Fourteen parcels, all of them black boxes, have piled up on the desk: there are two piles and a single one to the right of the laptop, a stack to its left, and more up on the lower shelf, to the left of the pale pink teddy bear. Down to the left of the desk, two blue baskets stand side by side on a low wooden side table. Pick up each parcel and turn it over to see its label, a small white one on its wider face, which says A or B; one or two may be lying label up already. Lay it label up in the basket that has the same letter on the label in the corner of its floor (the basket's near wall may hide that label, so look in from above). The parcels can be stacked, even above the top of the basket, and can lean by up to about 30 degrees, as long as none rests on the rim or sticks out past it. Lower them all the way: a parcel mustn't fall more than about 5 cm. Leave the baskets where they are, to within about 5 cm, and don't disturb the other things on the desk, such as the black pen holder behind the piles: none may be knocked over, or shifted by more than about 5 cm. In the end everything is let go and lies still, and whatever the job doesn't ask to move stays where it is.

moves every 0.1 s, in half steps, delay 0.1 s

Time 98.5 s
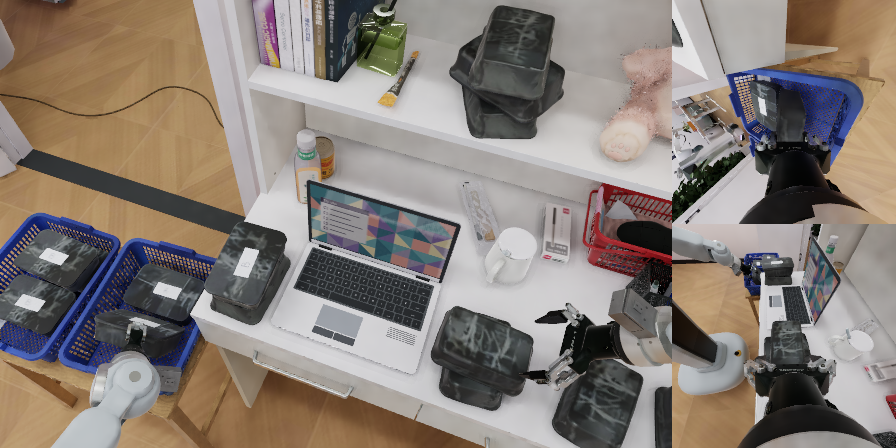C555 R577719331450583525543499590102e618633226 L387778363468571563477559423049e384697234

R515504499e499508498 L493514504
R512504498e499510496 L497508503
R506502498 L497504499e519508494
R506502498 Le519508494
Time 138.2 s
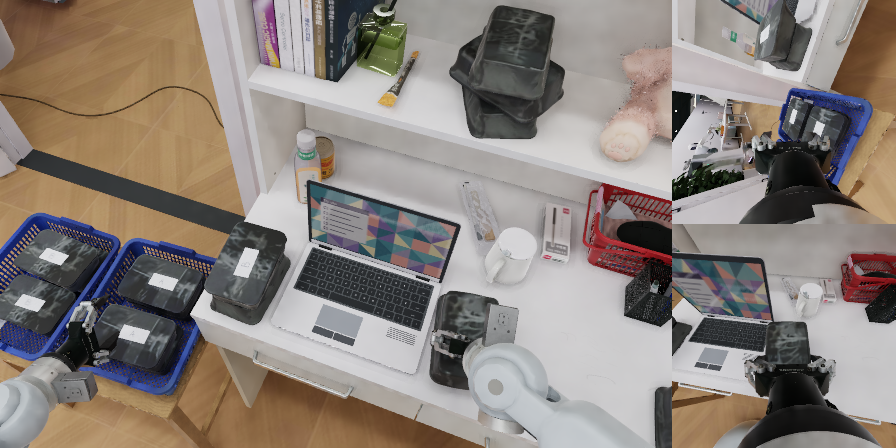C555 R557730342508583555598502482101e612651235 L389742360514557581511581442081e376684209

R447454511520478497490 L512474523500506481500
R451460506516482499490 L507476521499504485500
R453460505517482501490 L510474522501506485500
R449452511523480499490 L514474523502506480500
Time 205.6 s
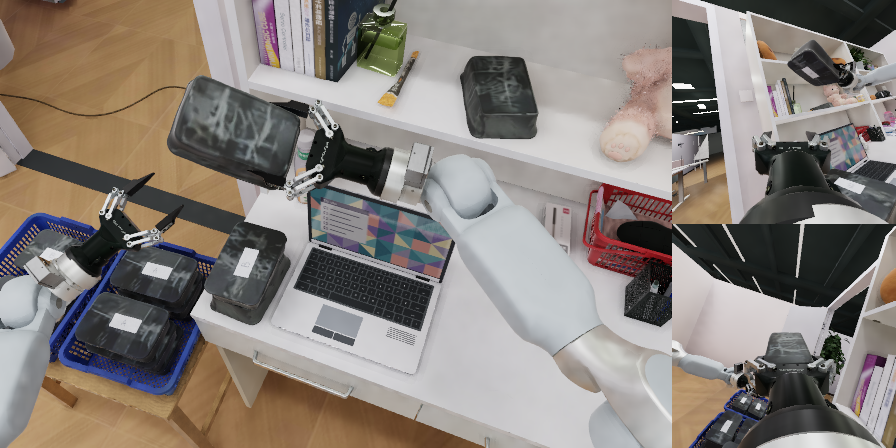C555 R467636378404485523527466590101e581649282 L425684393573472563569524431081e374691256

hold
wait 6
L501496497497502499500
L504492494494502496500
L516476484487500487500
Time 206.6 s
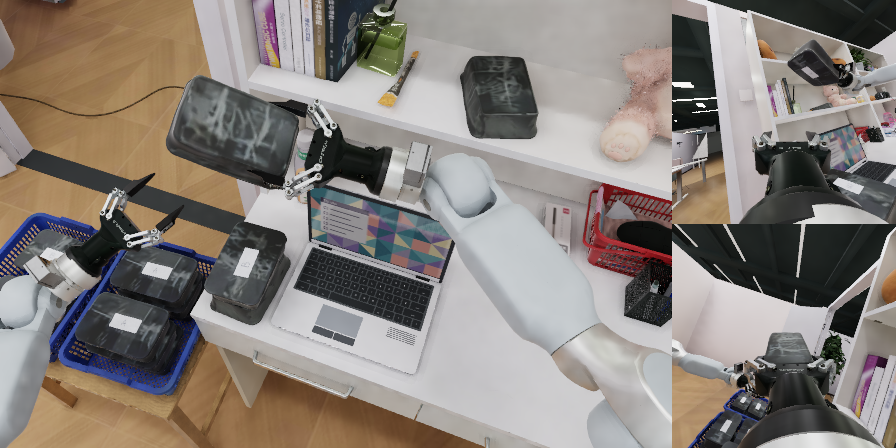C555 R466636378404485523527465590101e581649282 L426684393573472563568522430081e374691255

L524460477481500481500
L535448467477504476500
L535440467477504474500
L539440464477502474500
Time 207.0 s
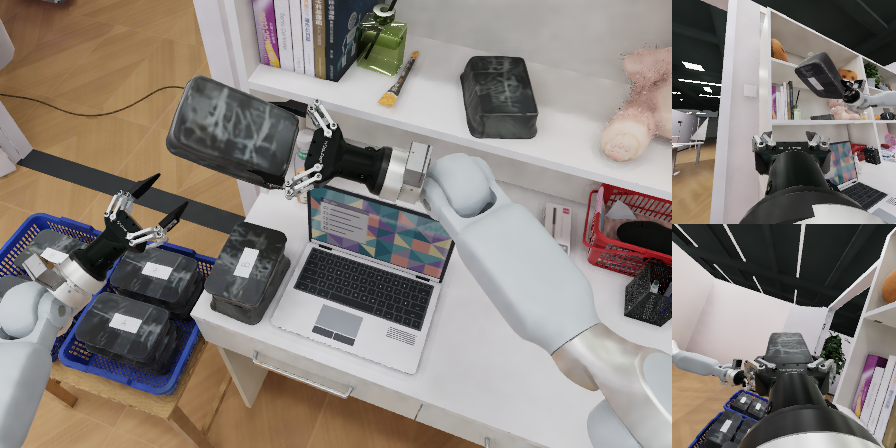C555 R466636378404485523527465590101e581649282 L430677389569472567569500428081e373691248

L539440464474502473500e513510451
L540440461474504473500
L538438462477504474500
L538438462477502474500
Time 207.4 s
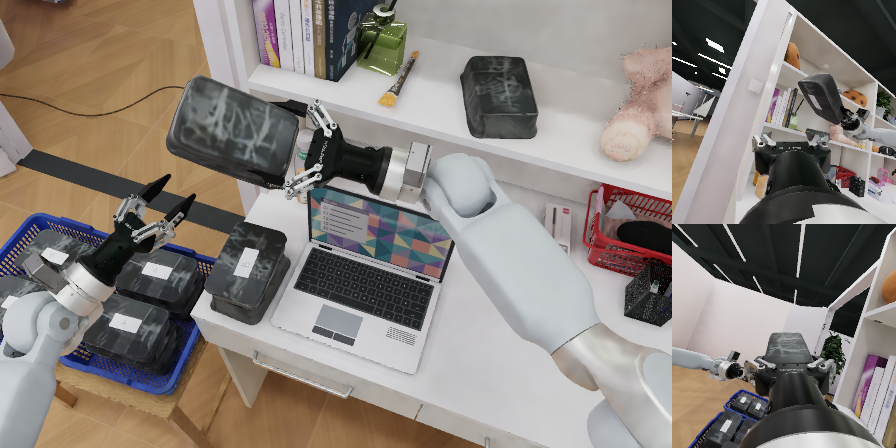C555 R466636378404485523527465590101e581649282 L438667382564473572565471430081e376693238

L536440463474502473500
L538438462475504475500
L539438464477502474500
L538438462477502474500
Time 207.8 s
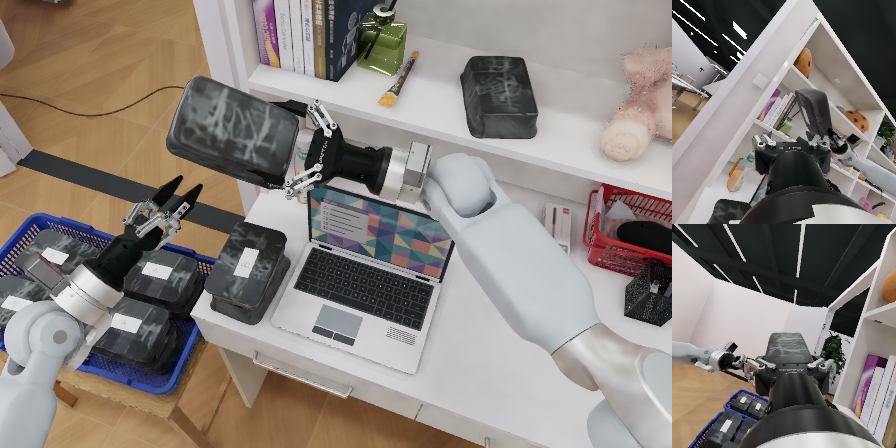C555 R466636378404485523527465590101e581649282 L445656376560476576556445438081e380695232

L538440462477504474500
L534440463477502474500
L537440465477502474500e508504497
L539446483483502480500e491498522
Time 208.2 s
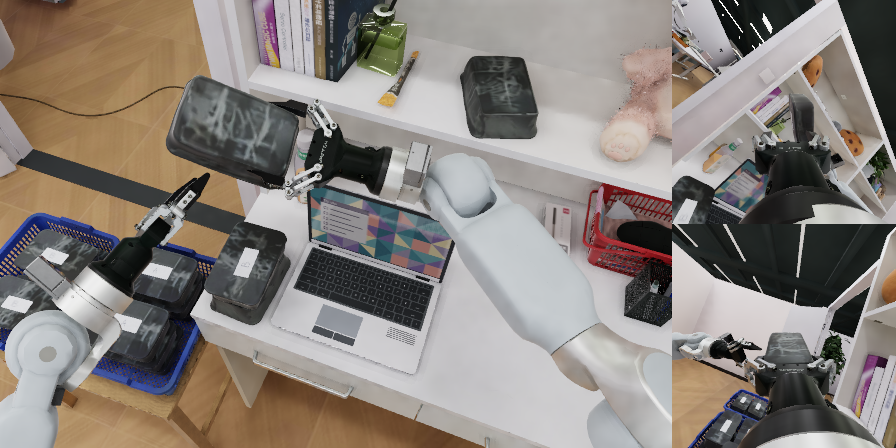C555 R466636378404485523527465590101e581649282 L452644369556480581539421453081e387698231

Re504490501 L542458501487504487500
Re504490501 L540470525493502492500
L539478542
L528490539e491500560
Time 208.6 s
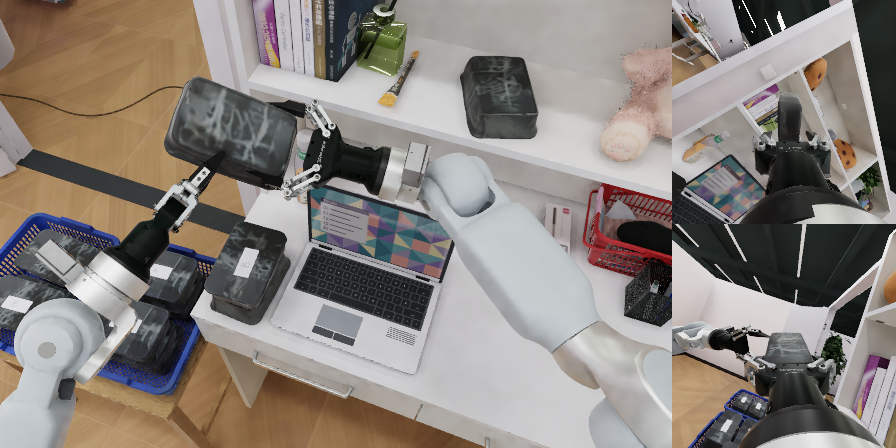C555 R466636378404486522526465590101e581648282 L460638371556481581534416457081e387700238

L518496530e487494542
L509502514499500503460
L502502506498500501460
L498500501500500500460
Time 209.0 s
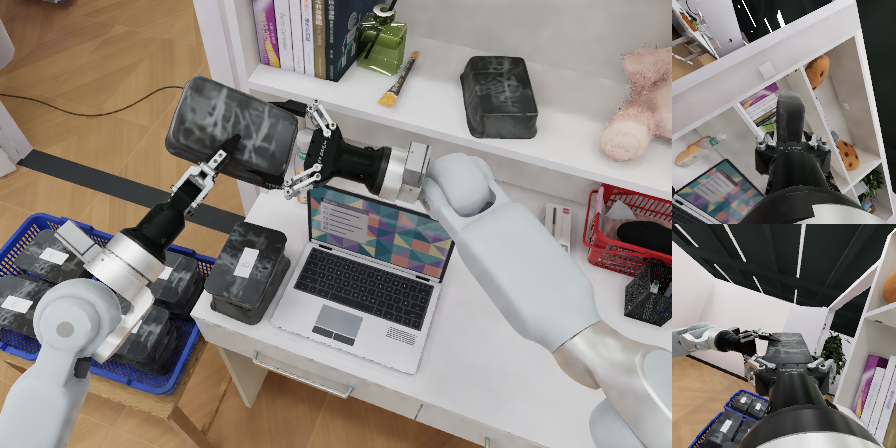C555 R466636378404486523526465590101e581648282 L463637376556482581534416458060e386700246

L498500501500500500460
L498500501500500500460
L500500500500500500460
L500500500500500500460
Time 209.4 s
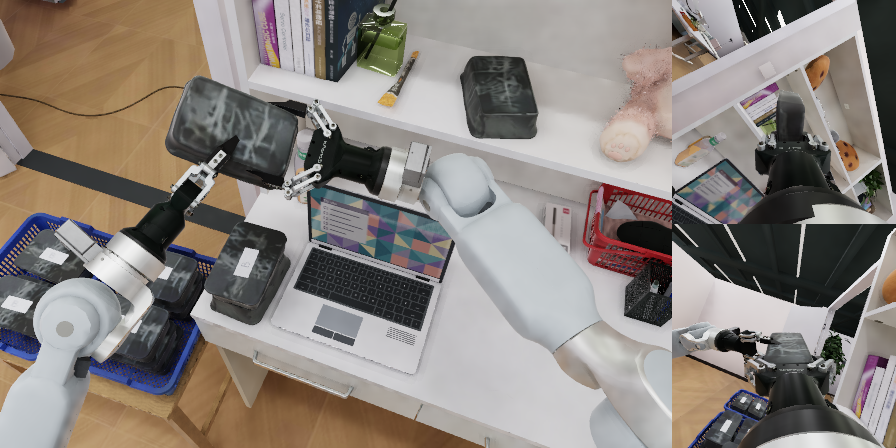C555 R466636378404486523527465590101e581648282 L463637376556482581534416458049e386700246

R501498497500500500514 L498502501
R501496497
R509480491 L494514506
R516468484499502498500 L489524512
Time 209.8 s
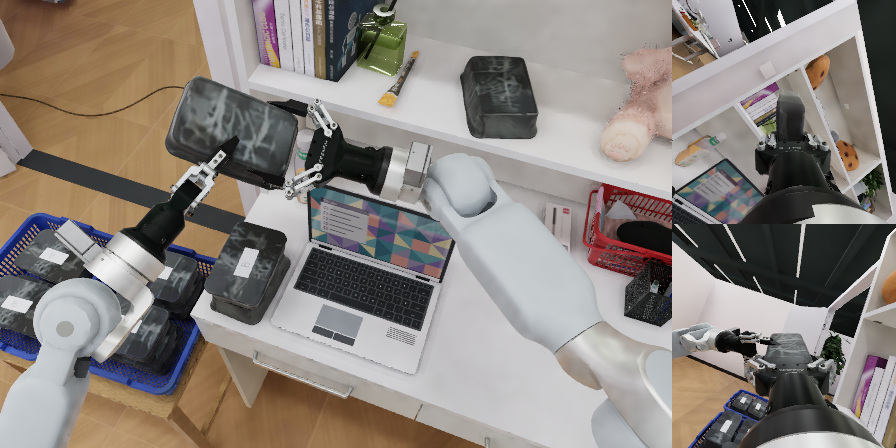C555 R467635378404485523527465590102e583647281 L463637377556482581533416458049e386699246

R535462484495510497500 L477544520506498511490
R548464486490516495500 L467556522511498520490
R541474484490512495500 L471552520508498516490
R537484490490514495500 L473546513511498521490
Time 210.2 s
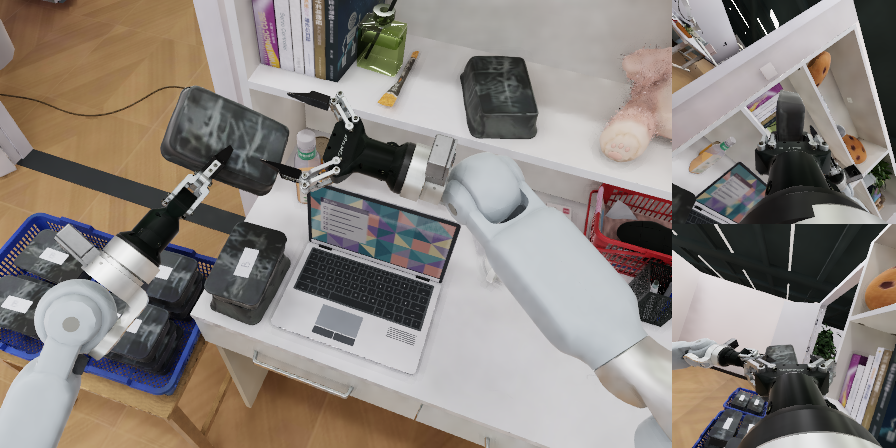C555 R476627376406490533534470589102e592643274 L458647381557483580542422453049e381696243

R540498499487520494500 L469542508516498528490
R547500501485520492500 L463548510517498532490
R546498499485520492500 L465546510520498534490
R547496501485522492500e530496463 L463548510517498532490
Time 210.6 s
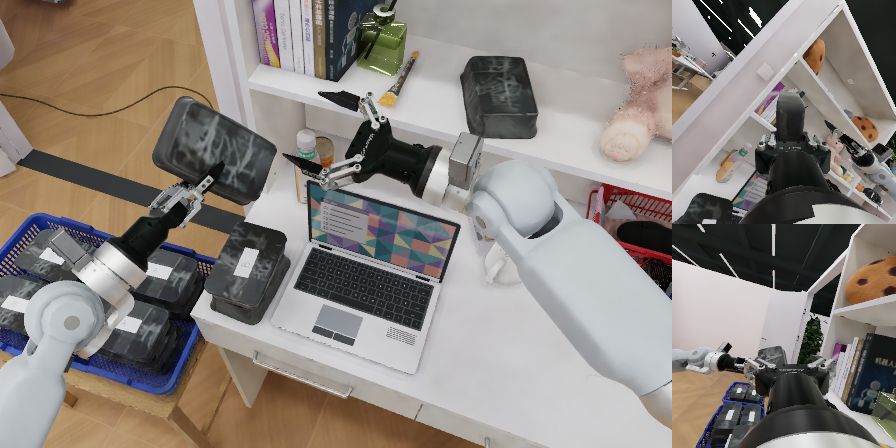C555 R484628377411498546545477586102e599640267 L453654382560485579557439445049e375692241

R546498499485520492500e526498464 L465546510517498532490
R546498499485520494500 L465544510520496534490
R547500501485522494500 L465546510519498532490
R547496501485520492500 L465546510517498532490
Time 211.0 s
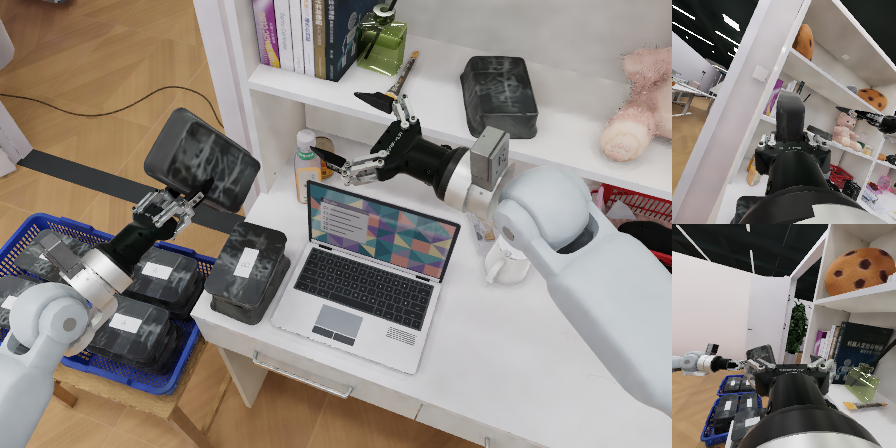C555 R495628379420508560559485580102e605638260 L446664383562489578570463439049e367686240

R547496501485520492500 L463546510518496534490
R548496505487522494500 L466544507520498534490
R545500502487522494500 L466546507519498532490
R546506504488522496500 L465548510517498532490
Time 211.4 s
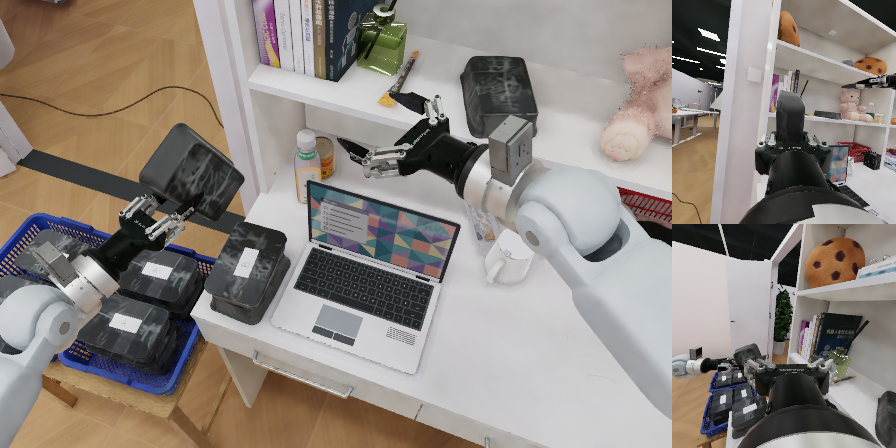C555 R506628380432519571571491570102e608635256 L439673385563493577577491437049e362681240

R546508506491522497500 L466548507517500532490
R546514506491524499500 L466546507518498534490
R544514506491524499500 L466548507518498534490
R544520504491524499500e509476484 L468546506519498532490
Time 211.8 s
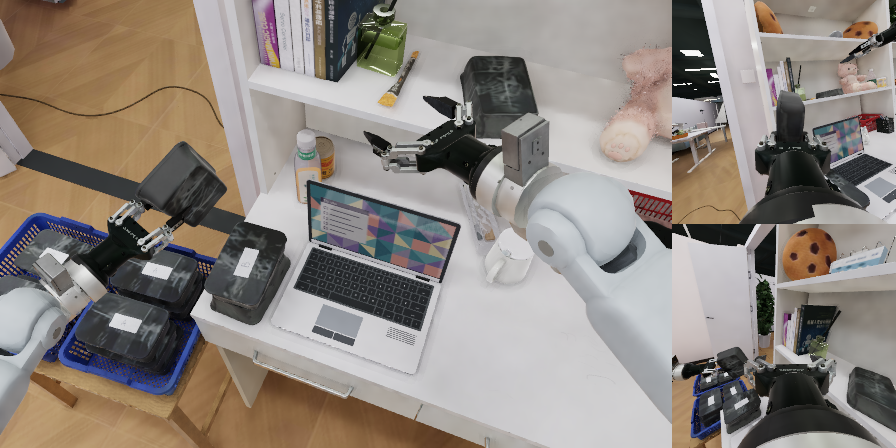C555 R517629382446526580582494557102e610633252 L432682387563498578576520438049e359677240

R544520506491524499500e510468486 L467548509519498532490
R546518506491524497500 L468550506517498532490
R544516506491524499500 L466546507515498533490
R544516506493522498500 L468548504511496532490
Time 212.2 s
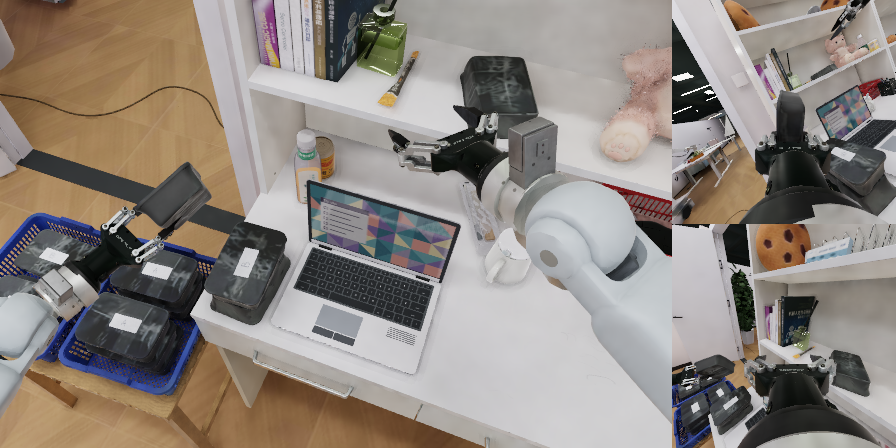C555 R527633384462532587592498540102e611630250 L425692388562503578569547444049e357675241

R544518506491522499500e503472497 L465548503510494535490e497496491
R547520508489524499500e503466501 L469550496505492534490e495492485
R549514509492526496500 L465548497501488534490
R545516508493524498500 L470548493499490536490
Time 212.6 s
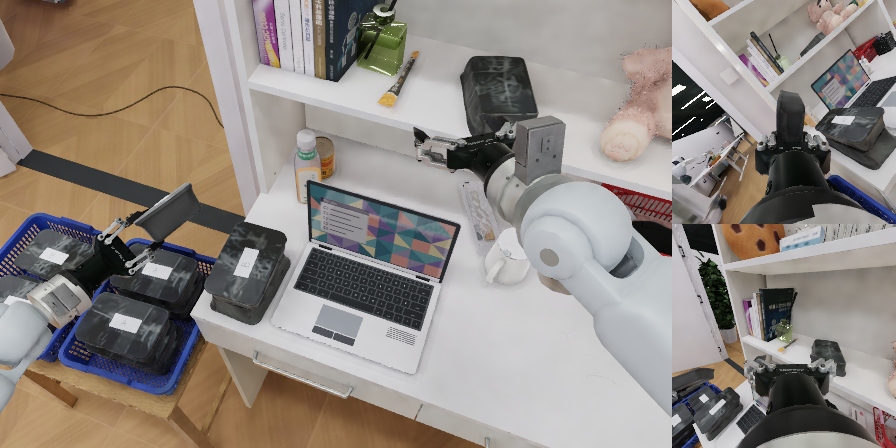C555 R538636386479538590597500522102e612626250 L417703389555515582556566450049e356673239

R536518507491520499500 L471542495499490536490
R537514515493518498500e496470512 L473544494499488536490
R537512523494516500500e494464513 L475544494499490536490
R539512529495512497500 L476548491497490535490
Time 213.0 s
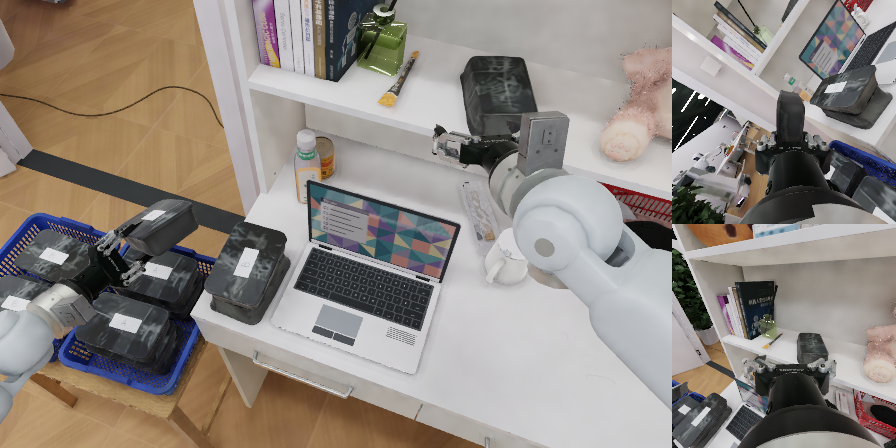C555 R547639388493543590600500507102e611623252 L410714388541529586540579454049e353669238

R537510534497506499500 L472546492499490534490
R535510537497504499500 L476548491499490534490
R537512540e492478513 L474550492497488537490
R535512541497504499500e491472516 L477548493499490536490
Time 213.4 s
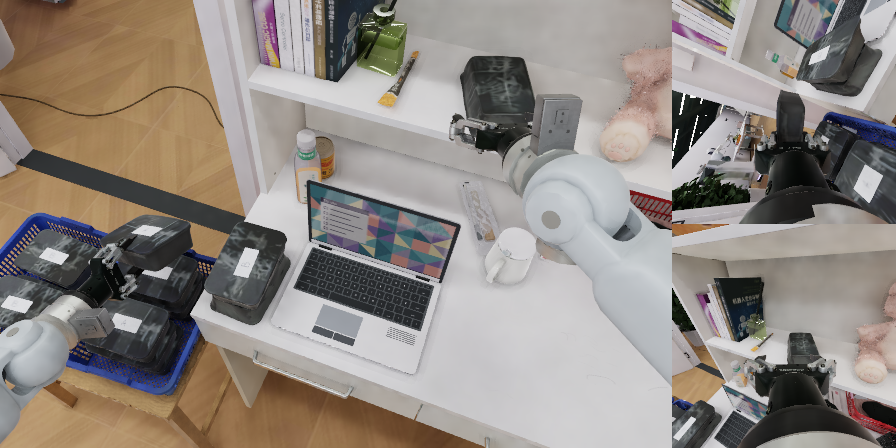C555 R555641395497544590600500503102e609621255 L402725387523540589521587456049e352668239

R539510540497506497500 L477544495499490534490
R534508539 L473548494499490534490
R530510534 L475544496499492530490
R525508523497504499500 L484532497498494520490
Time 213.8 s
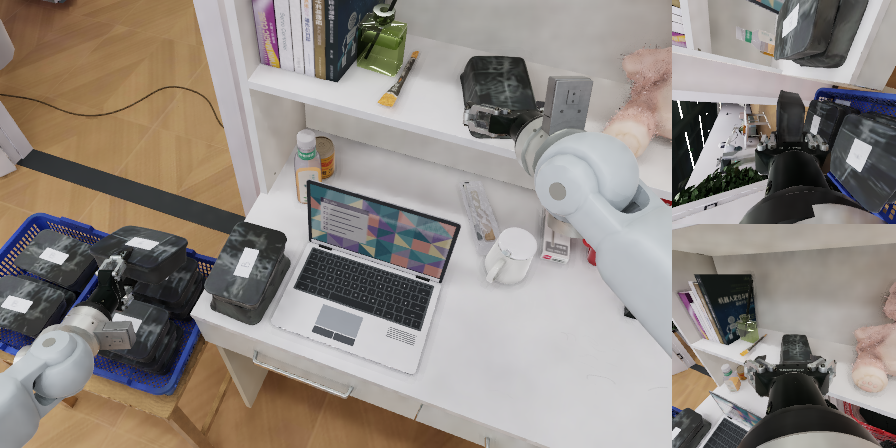C555 R562642403500545589600500500102e608617258 L396734386505544590501590456049e352669242

R517510520e493474511 L490526501499496515490e519528500
R510508518e492468509 L489524504500496513490e524534496
R516504518 L487528500499494509490
R511504515 L490522501499496509490
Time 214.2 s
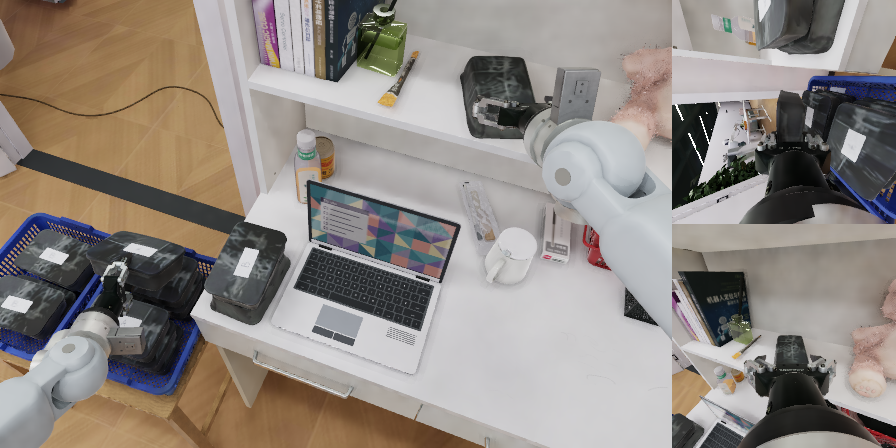C555 R566644407501546589600500499102e606614259 L393739386497544590492589456049e355673243

R506506511 L496516501498498507490
R507506508499502498500 L496516501500498506490e523530488
R505506509e494476506 L497514503e530536482
R503506509e492472507 L496518501499498503490
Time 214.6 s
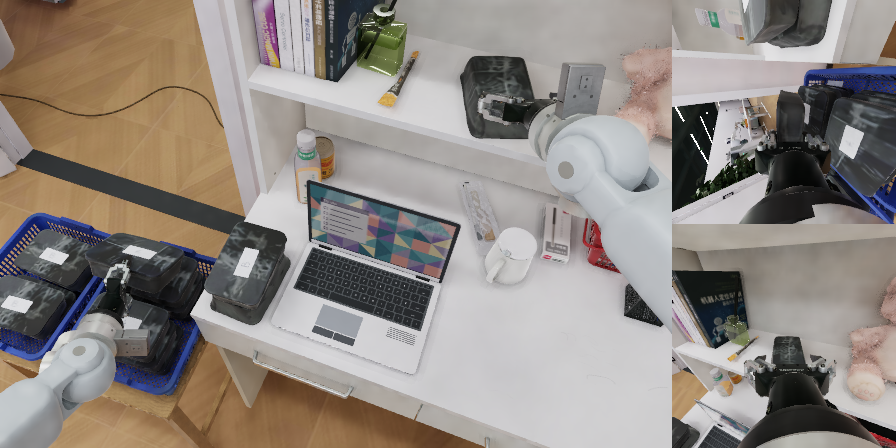C555 R568644409502546589600500498102e606613260 L392743386493544589488589455049e358677243

R507502508 L493510504
R504502505 L499506503501498502490e522524490
R499504504 L500506500e526528483
R497502503
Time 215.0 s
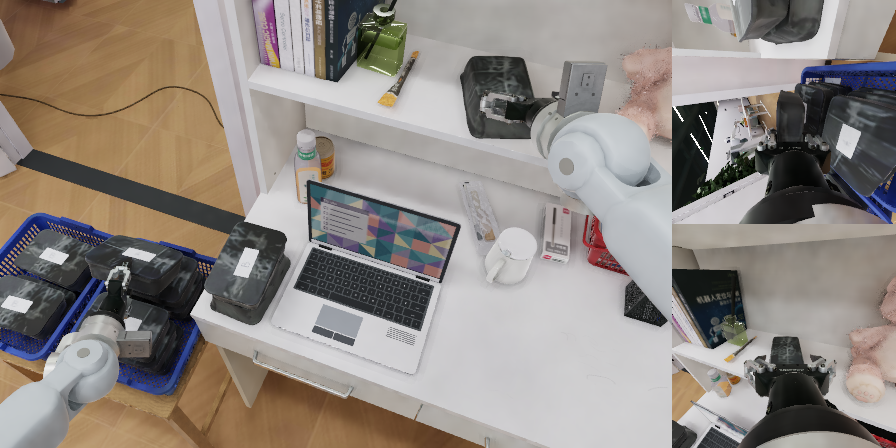C555 R569644410503547588600499498102e605610261 L391745386492544589487588455049e361680241

R496502501e497486503 L499498503
R496502501e496486501
R496502501
hold
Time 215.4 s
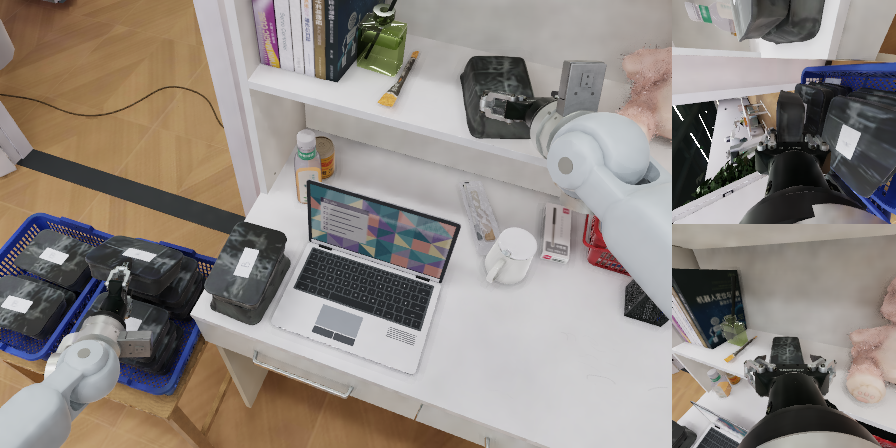C555 R569644410503547588600499498102e605608261 L390745387491544589487588455049e363682241

hold
hold
hold
hold
hold
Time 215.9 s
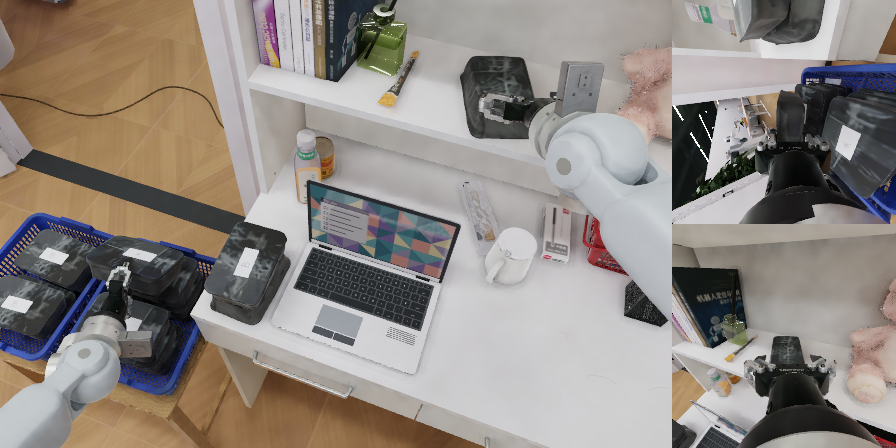C555 R569645410502547588600499498102e604608261 L391745387491544589487588455049e363682241

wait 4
R501502502 L501500502
R500504506 L501502504
R502518531498500501500 L506514519
R501534552 L513524532e535536518
R505534540 L508520525e534534508
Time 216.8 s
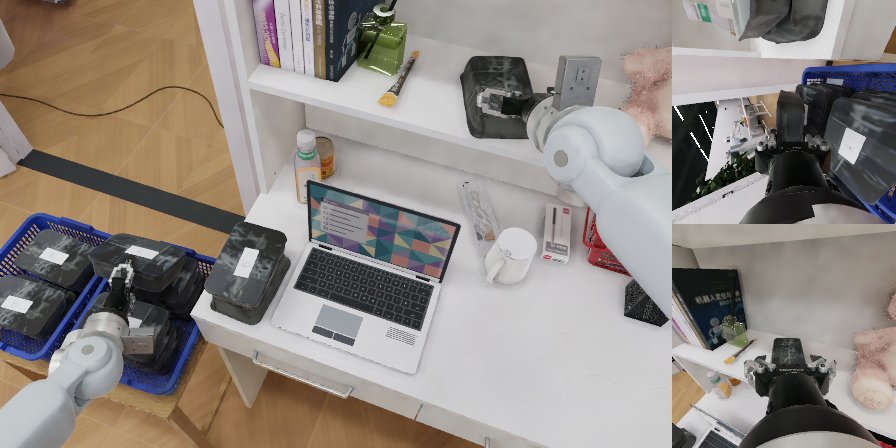C555 R568646415502547588600499498102e603608264 L392746390492544589487588455049e365684242

R506530532498500501500 L501518516
R506528536 L501514521499500503490
R505532528e482502523 L505510515499502503524
R505534515e488500515 L504506505500500500524e518514496
